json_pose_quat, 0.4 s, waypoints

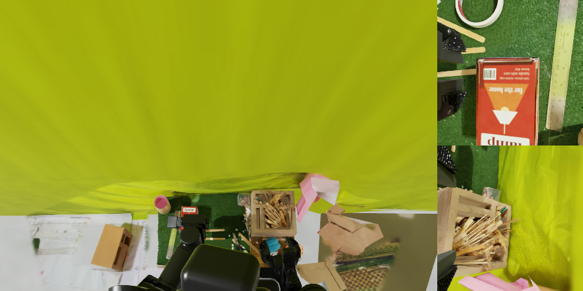R 274 -232 204, 82 10 -57, 13 -99 0, 82. L 332 69 54, 4 -12 -99, 100 -4 4, 22. Camera 59 21 1600, 41 -1 -91, -1 -100 1
{"right": {"position": [0.274, -0.232, 0.204], "rotation": [0.029, -0.883, -0.057, -0.465], "gripper": 0.082}, "left": {"position": [0.332, 0.069, 0.054], "rotation": [0.058, 0.722, 0.689, -0.029], "gripper": 0.022}}

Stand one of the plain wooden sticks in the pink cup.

{"left": {"position": [0.335, 0.067, 0.013], "rotation": [0.056, 0.690, 0.720, -0.056], "gripper": 0.021}}
